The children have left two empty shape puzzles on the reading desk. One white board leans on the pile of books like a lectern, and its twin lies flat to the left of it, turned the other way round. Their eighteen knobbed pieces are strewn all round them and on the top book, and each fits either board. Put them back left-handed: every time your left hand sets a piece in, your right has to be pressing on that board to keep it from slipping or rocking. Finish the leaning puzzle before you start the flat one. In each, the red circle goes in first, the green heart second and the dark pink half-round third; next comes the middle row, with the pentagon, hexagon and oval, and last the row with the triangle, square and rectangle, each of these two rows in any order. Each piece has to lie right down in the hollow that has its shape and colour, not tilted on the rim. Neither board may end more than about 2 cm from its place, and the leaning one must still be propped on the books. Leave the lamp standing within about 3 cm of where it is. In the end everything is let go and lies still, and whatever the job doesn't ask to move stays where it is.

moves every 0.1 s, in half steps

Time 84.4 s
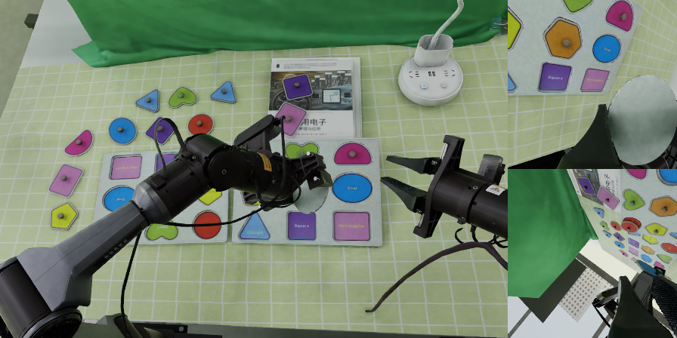C565 R528648314432543559473560425027 L501661312558580511578441520066

R434480444481484528500 L500450429432462446500
R435480442481484526500 L503448436432462446500
R438482437480482524500 L503448446430462447500
R440484437480482522500 L501446455428464447500
R446484437482482520500 L500448467428464447500
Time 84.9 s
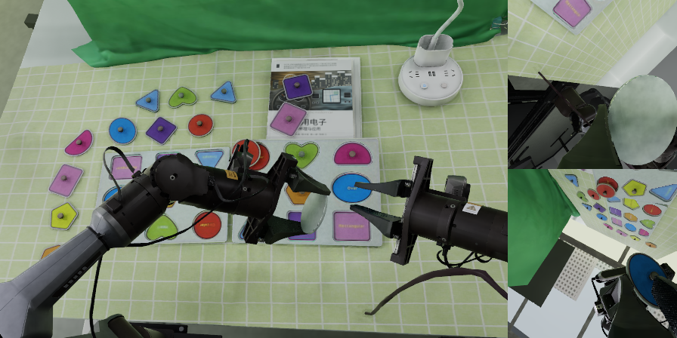C565 R515645302419539545476548415027 L501649300584554498542437565066

R453486440482484520500 L497450476428464447500
R472490461487490515500 L494460489438468455500
R485494478492496510500 L492468500446472464500
R494494491495500505500 L495484503465482479500
R497496496497502505500 L496498503480490490500
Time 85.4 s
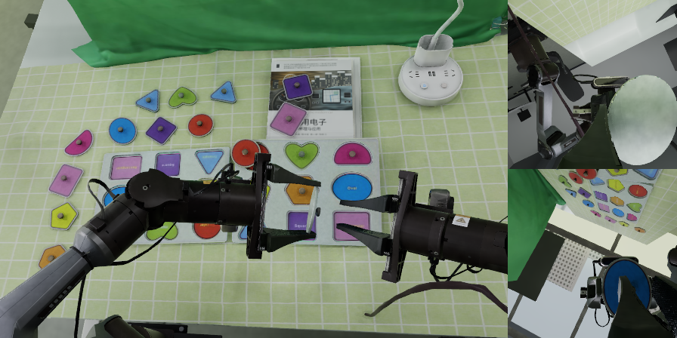C565 R510644296414536537479542412027 L501641298595530501513456589066

R500496498497502505500 L496506503491496498500
L496508503494498501500
L496510503494498501500
L496510503494498501500
L496510503
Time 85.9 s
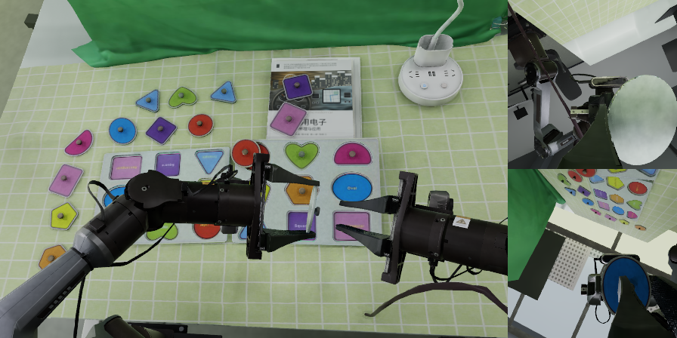C565 R510644296414535537479541411027 L501641298596529501512457590066

L498506502
hold
hold
hold
R488498502
R478496504502498500500
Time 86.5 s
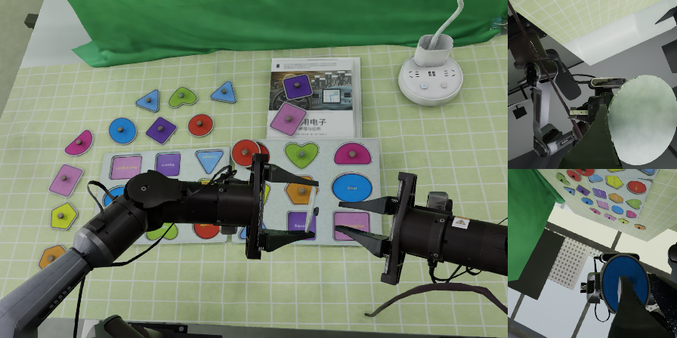C565 R509644295414535536479540411027 L500641298596529501512458590066

R481496508
R482494514
R482492514504500501500
R481494516
R485494515
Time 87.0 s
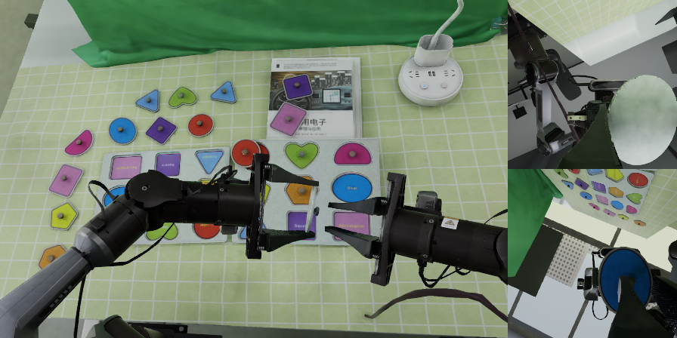C565 R506642295413533536480541411027 L500642298596530501512458590066

R485494515
R484494513504500499500
R486496513
R490496512
R494498511
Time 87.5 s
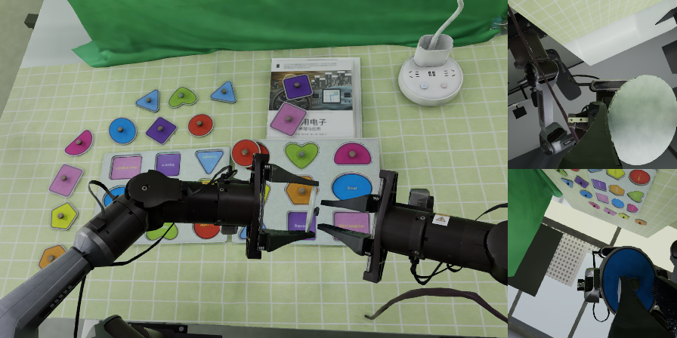C565 R504642296413533535480541411027 L500642298596530501512458590066

R496498511
R496498511
R496498509
R498498509
R499498504
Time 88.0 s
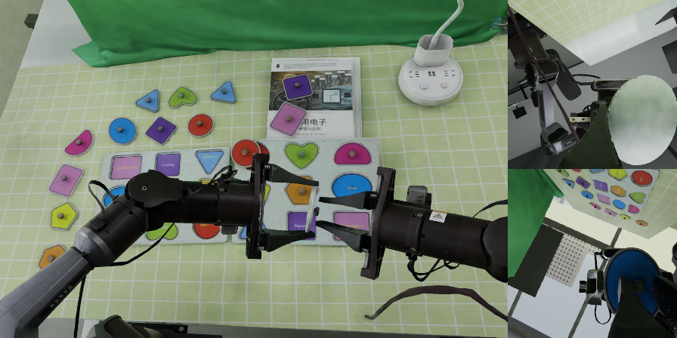C565 R503642297413533536480542411027 L500642298596530501512458590066

hold
hold
hold
R496502501
R492502500
R490502502
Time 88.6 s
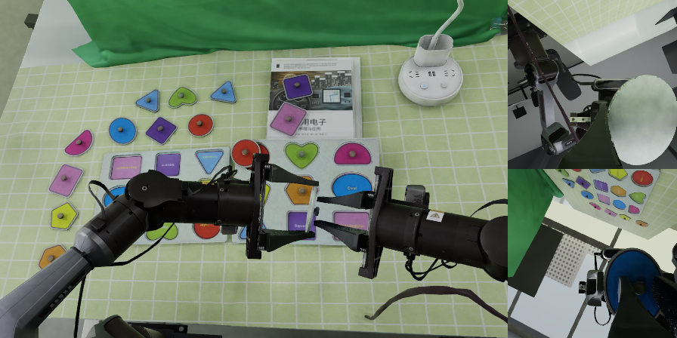C565 R502642297413534536480542412027 L500642298596530501512458590066

R490502502
R492500502
R496500501
hold
hold
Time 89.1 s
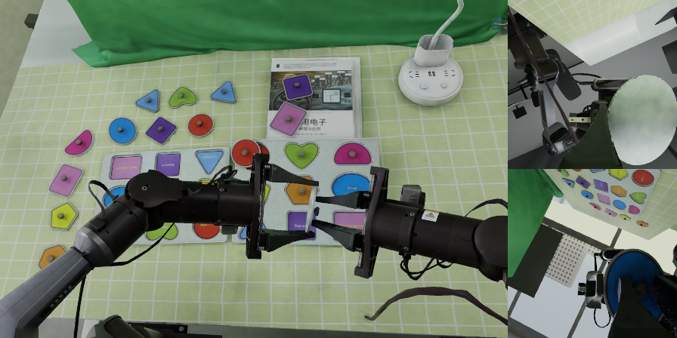C565 R501643298413534536480542412027 L500642298596530501512458590066

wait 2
R500500500500500502495
R500500498500500500495
R500500498500500500493
R500502500500500500493
R500502500500500500493
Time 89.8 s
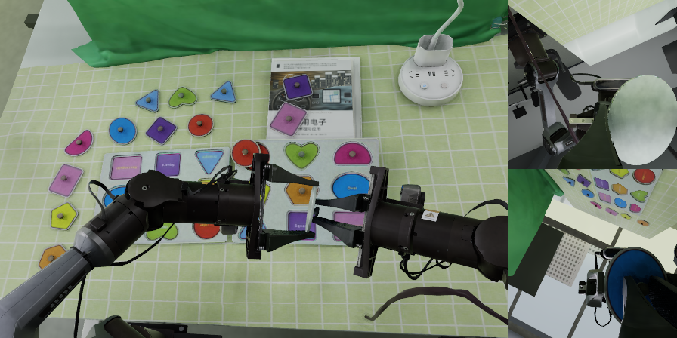C565 R501642298413533536480543412017 L500642298596530501512458590066

R500502500500500500493
R500502498500500500494
R500502500500500500495
R502502500500500500495
R502502500500500500495
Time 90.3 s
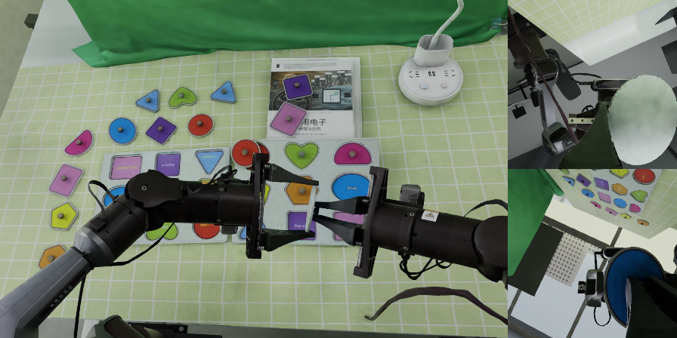C565 R501642297413533536480543412012 L500642298596529501512459590066

R500502498500500500495
R500502498500500500506
hold
hold
hold
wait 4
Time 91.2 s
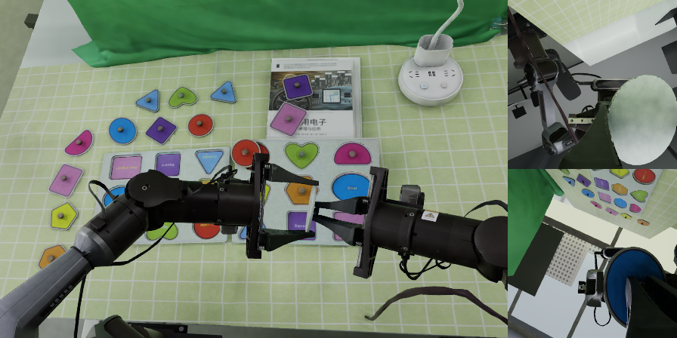C565 R501642298413533536480543412012 L500642298596530501512459590066

L500500500500500500519
L500500500500500500519
L500500500500500500512
R500496500
R500496500
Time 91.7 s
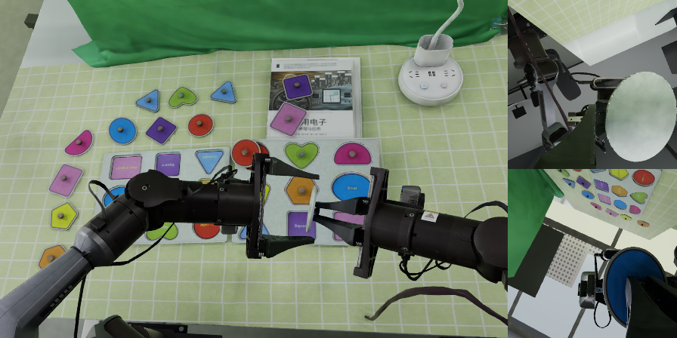C565 R501643298413533536479542412012 L500642298596530501512459590083

R500496498
R498496498
R498496500
R500496500
R504496499 L492498502
R508496498 L484498501
R510498498 L476496503
R512500498 L474496501
R511502494 L476496501
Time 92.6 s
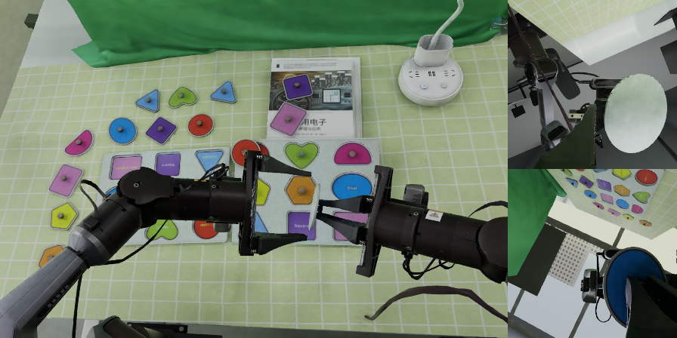C565 R502642298413532538478543412012 L497641299596529501511459591083

R509504492 L479498498
R509506492 L479500498
R509508494 L479498498
R509508494 L480498500
R507508493 L484498499
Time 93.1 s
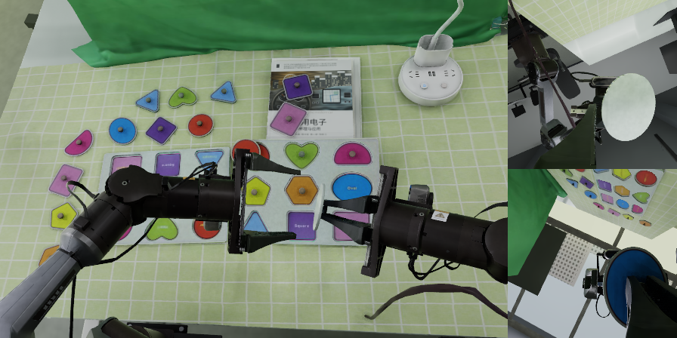C565 R504642298413532538478543412012 L494641300596529501512459591083

R505506493 L489500498
R503506493 L493500497
R503506493 L495500497
R503506495 L495500497
R503506495 L497500496
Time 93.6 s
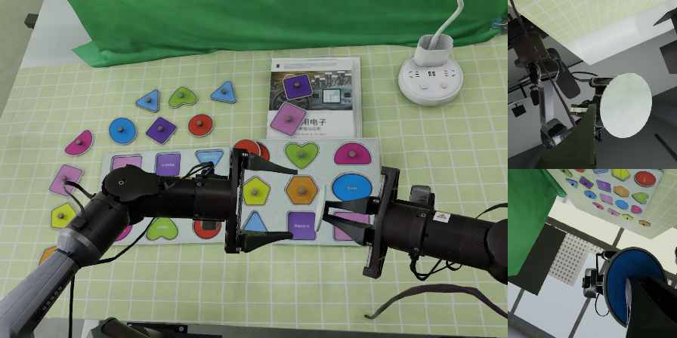C565 R504642298413532537478543412012 L493641300596529501512459591083

R501506496
R499504496
hold
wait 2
L488512500519506512495
L476524501536514527495
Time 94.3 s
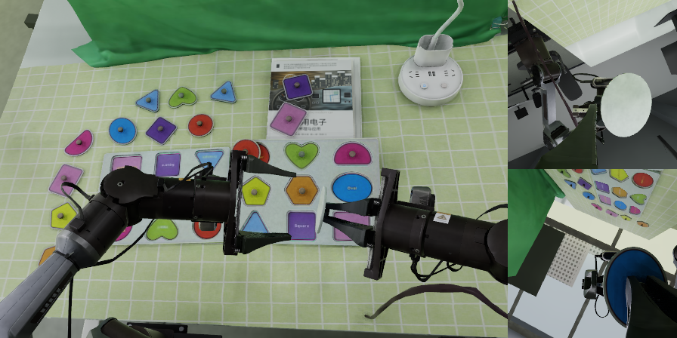C565 R504643297413533537479543412012 L492642299594533500515456589081

R504510499527488480500 L462528512557520539493
R508520500554478463500 L452522526572524544493
R508524498578464450500 L446522537579530547493
R504520499588456443500 L443524542580532551493
R498518500593450444500 L444528546576538554493
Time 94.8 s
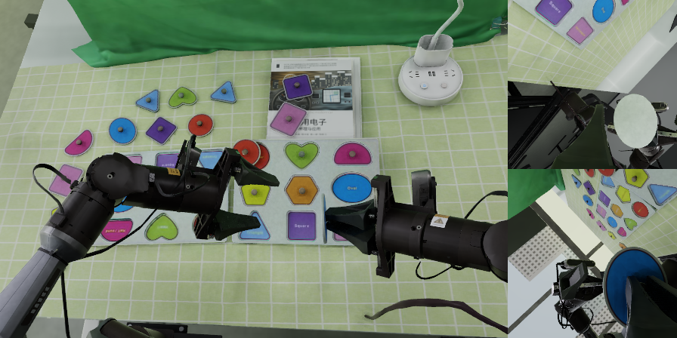C565 R506647296416542534512576436012 L482648304580560506548431555069

R496522501593448444500 L442532548572540555493
R492528502591444445500 L443536552567546558493
R489532504589442447500 L446542554561548559493
R485534507589438447500 L446544556555552562493
R485536505588436450500 L450544555552554563493
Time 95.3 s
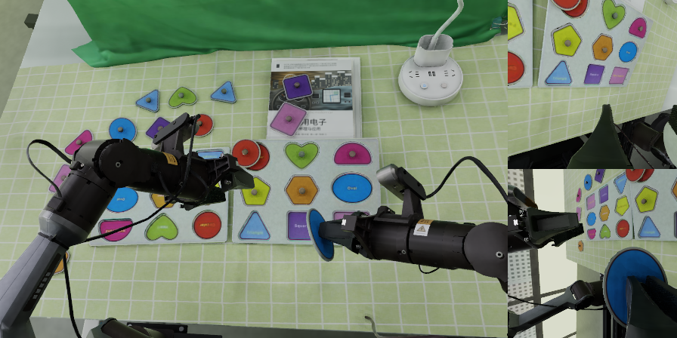C565 R504654293420554527557582504012 L470655313553583515584446505057

R481540506586432452500 L452544557546558564493
R479542506584430452500 L455546558540560565493
R477546507582426453500 L457548560534562565493
R475548505579424455500 L459548559530564565493
R470552504575422458500 L461552561524566567493
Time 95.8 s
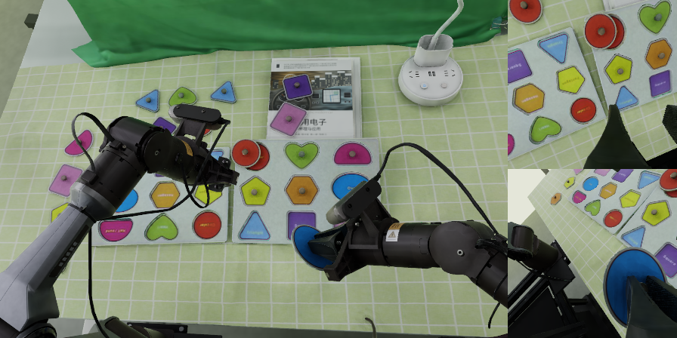C565 R500664291428567518556541572012 L459666323520596520591490459045

R468556504573418459500 L466554562518566568493
R464566503567416460500 L485564564510554557493
R462572504563414461500 L503574565503542544493
R453588499546422464500 L510574547497524527493
R447600499532430467500 L508568531497512513495
